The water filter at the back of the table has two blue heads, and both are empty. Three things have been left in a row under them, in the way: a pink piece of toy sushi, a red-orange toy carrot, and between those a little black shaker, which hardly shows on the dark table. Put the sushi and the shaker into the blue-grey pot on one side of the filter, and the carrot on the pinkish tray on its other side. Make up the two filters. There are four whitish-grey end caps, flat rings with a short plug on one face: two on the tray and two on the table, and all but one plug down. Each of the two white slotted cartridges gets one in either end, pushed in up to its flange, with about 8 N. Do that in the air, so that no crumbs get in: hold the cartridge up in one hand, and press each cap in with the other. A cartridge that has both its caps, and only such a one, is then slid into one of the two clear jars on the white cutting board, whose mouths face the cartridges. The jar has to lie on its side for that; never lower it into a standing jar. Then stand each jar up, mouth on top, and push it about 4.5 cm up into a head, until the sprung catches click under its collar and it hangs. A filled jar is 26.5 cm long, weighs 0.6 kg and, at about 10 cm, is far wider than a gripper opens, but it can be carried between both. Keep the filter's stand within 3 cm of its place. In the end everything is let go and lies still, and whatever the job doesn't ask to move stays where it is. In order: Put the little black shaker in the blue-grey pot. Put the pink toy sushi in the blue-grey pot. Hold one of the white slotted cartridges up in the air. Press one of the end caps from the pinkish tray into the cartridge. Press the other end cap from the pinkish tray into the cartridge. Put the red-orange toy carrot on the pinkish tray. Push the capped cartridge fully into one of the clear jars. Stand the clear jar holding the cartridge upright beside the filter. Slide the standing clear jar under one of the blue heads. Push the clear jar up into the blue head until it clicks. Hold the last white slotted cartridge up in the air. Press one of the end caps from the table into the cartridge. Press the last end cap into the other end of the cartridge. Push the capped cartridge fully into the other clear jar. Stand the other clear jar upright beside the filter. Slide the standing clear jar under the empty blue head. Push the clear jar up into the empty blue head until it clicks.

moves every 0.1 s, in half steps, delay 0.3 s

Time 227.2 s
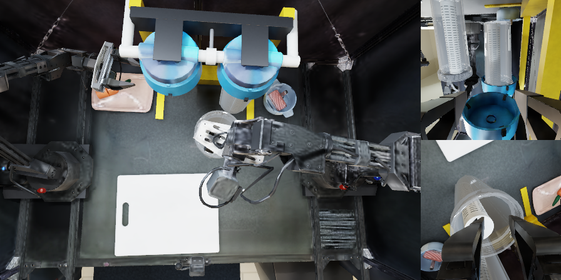C581 R508637263469595503411470535031 L449666323598500479479501402060

R525526451487510523500
R524536454484514526500
R517544461482518530500
R510550469483518531500
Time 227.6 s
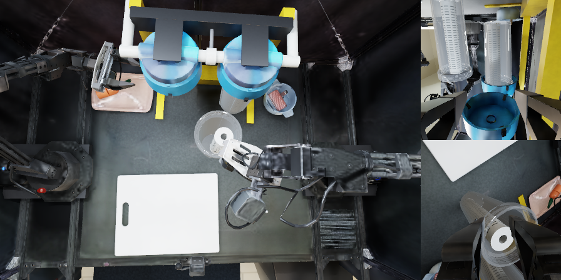C581 R514639254454589501420458543031 L449666323598500479479501402060

R501558480480518531500
R495562486480518531500
R493566490479518529500
R493566490476518529500
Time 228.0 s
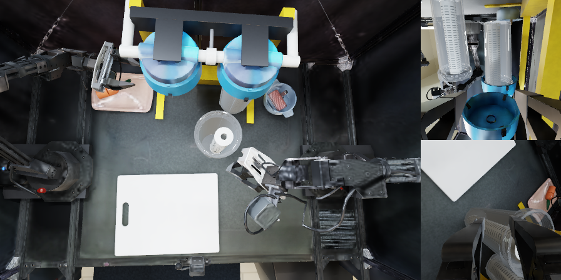C581 R517645248436577498436448556031 L449666323598500479479501402060

R493566490476516529500
R493566493476516529500
R494564492474514530500
R495566489473510528500
